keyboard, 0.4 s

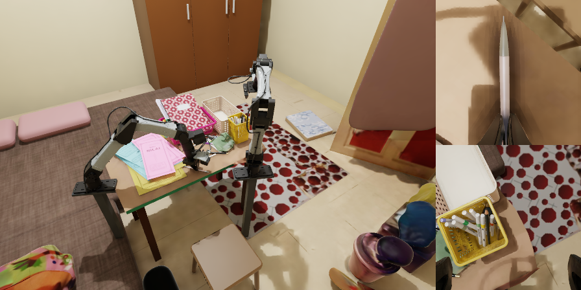R 193 652 1171, -7 89 46, 99 2 12, 90. L -117 937 913, 24 97 -7, -32 1 -95, 6. Camera 951, 0 65 76, 100 0 0

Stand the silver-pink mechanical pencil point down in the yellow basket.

R> a67 f6 w9 k4 q9 j7 x15 L> d16 r22 s4 e1 l1 x4
